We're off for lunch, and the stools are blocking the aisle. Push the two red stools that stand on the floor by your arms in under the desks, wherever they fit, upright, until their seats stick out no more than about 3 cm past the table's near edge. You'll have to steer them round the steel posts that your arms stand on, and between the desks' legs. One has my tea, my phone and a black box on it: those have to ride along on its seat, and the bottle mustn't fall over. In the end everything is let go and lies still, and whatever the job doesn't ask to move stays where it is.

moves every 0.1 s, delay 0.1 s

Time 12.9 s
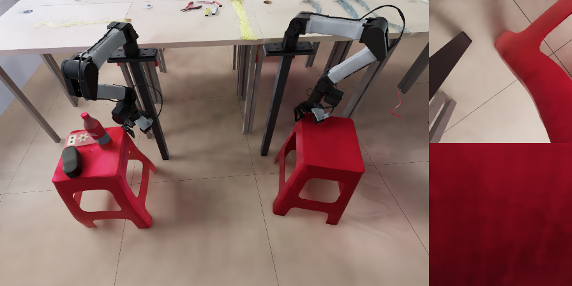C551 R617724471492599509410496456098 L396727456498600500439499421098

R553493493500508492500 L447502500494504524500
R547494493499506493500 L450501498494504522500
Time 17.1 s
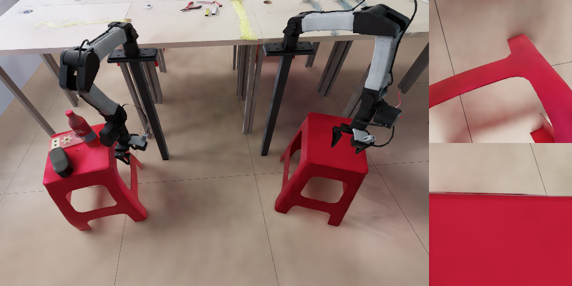C551 R631700396477591464405486527098 L395727412507598482492483402098

R496501463490507501500 L499486450494513494500
R496502463490507501500 L496486450494517493500
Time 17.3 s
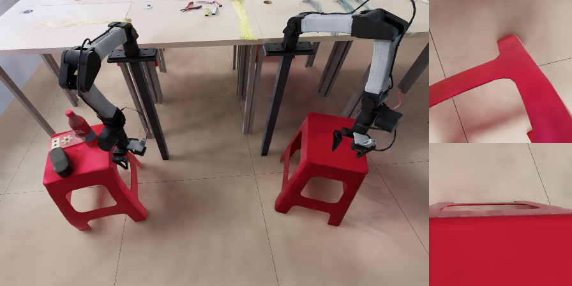C551 R631701389476589462406488532098 L395727404506598480484482403098

R495503463490507501500 L494486451495520492500
R496502469491505501500 L495487458495517493500
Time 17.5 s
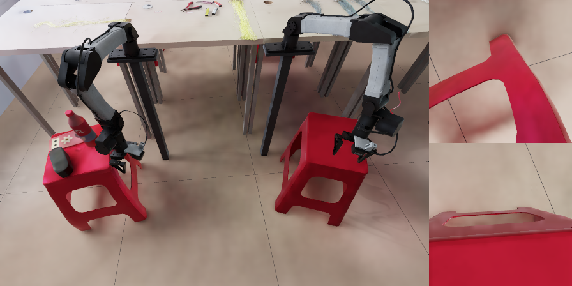C551 R631702386476589461406489534098 L394727400507598481478482404098

R495504471492505501500 L493487457494518493500
R495505474492505502500 L493489464496519493500
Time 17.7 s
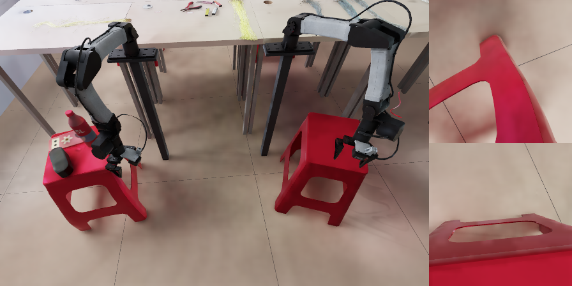C551 R630704384475588460407490536098 L393726395506598479471481406098

R498505472492505501500 L491489464496519493500
R497505476492504501500 L490490464495518494500
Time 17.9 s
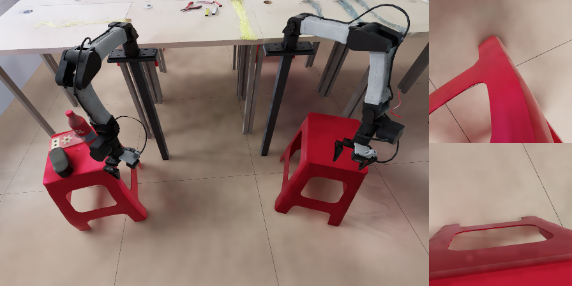C551 R630706380474587459408491537098 L392725391506597478464482409098

R496503479493504501500 L491492472496516494500
R496502481493503501500 L493494478496514494500
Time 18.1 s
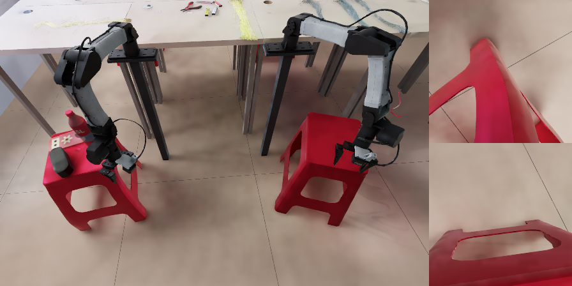C551 R630707379474587458408491539098 L391724387506597477458482411098

R497501481493503501500 L493496481496513495500
R497500483494503501500 L493497484496512495500
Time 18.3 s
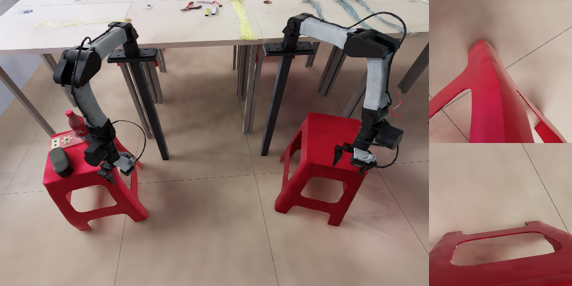C551 R630709378474587458409491539098 L391723385506597477453483414098

R498499483494503501500 L492497483496511495500
R498499483494503501500 L492498483496510496500
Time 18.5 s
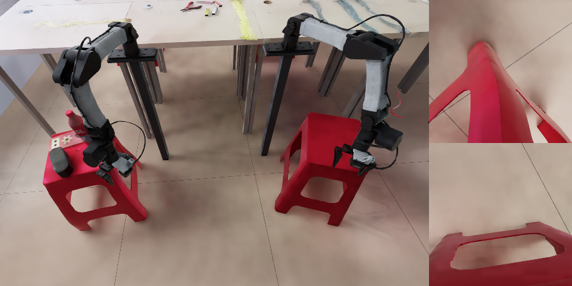C551 R630710377474587458409492540098 L390723384506597477450483415098

R497499484494502501500 L492499484496510496500
R497499485494502502500 L493499485496509496500
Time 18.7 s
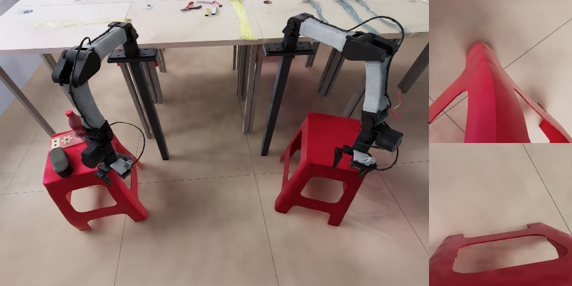C551 R630710376474587458409492540098 L389723382506597477448483417098

R496498486494502502500 L494499488496508496500
R498496486494502502500 L495499490496506497500
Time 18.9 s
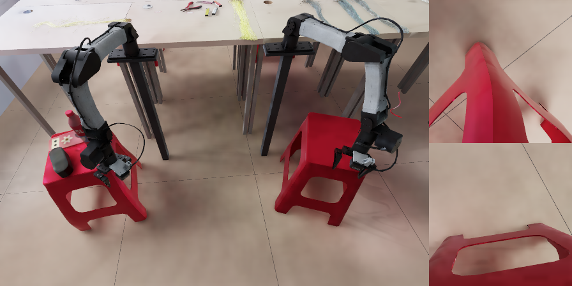C551 R630711376473587458409492541098 L389723382506597477446484418098

R498494487494502501500 L496499491496505497500
R498493487494502501500 L496499490495504497500
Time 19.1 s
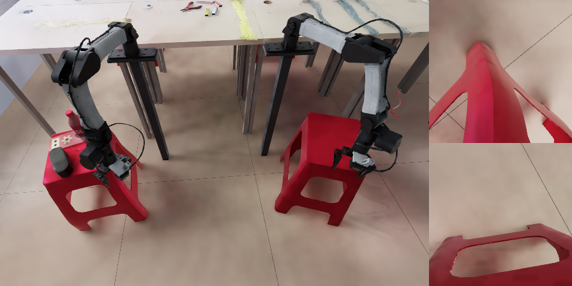C551 R630711376473587458409491541098 L389723382506597478445484418098

R498493487494502501500 L496499489495504498500
R498493487494502501500 L496499489495504498500
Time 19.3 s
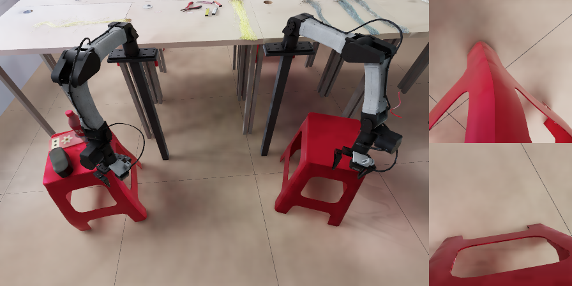C551 R629711376472586458409491541098 L389723382506597478444485419098

R499494488494501501500 L497499490495503498500
R500495490495501500500 L498499491496502498500
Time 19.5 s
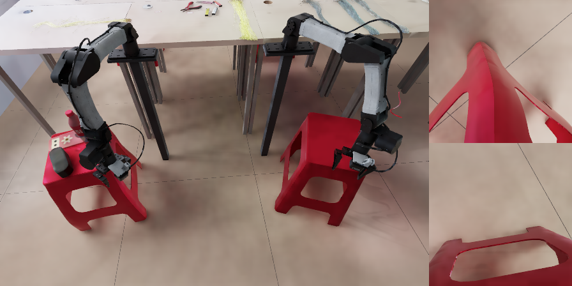C551 R629710374472585456410492542098 L388723382506597477442484420098

R501498494 L500499493497501499500
R501499497 L501499495
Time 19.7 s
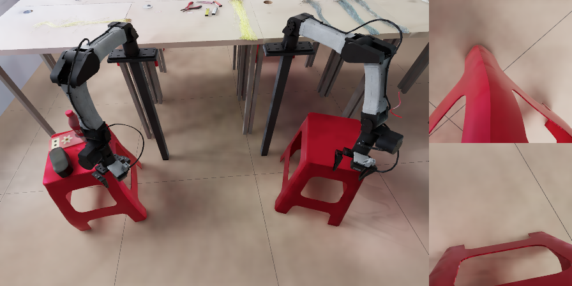C551 R629710373471584454410492542098 L388723380507597475441484421098

L501499498
hold
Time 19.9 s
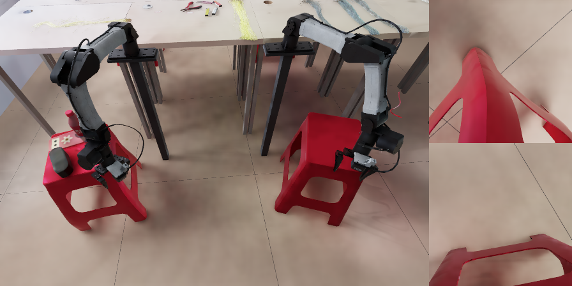C551 R629709373472584453410493543098 L388723380507596474441483421098

R500501502
R500502502
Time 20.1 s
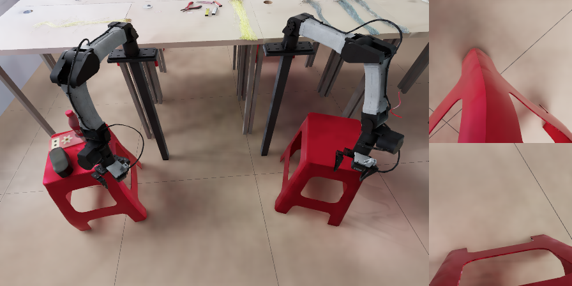C551 R629710373472584453410493543098 L388723380507596474441483421098

R500502502
R500502502
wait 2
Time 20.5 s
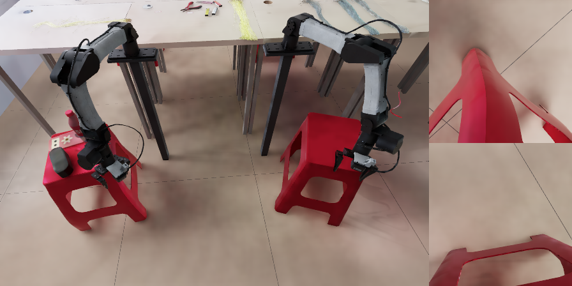C551 R629710373471584453410493543098 L388723380507596474441483421098

hold
R500502499500499501500 L495500497500503499500
R499504497 L491501494500506499500
R498509495500498503500 L484501489500511498500
